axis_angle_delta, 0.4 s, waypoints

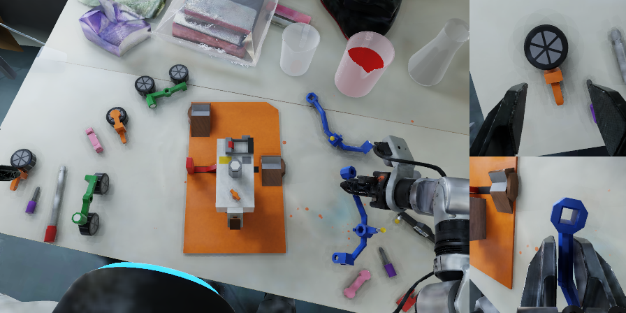R 308 -224 55, 27 58 -77, 22 -81 -54, 10. L 239 423 63, 29 -7 -95, -24 -97 0, 47. Camera 83 -44 682, 37 6 -93, 16 -99 0

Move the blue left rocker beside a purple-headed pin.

right position: -1.2 -2.0 -2.3; rotation: -0.07 0.80 -0.59 6.2; gripper: 0.0
left position: 0.0 0.0 0.0; rotation: -0.05 1.00 0.01 0.1; gripper: 4.8
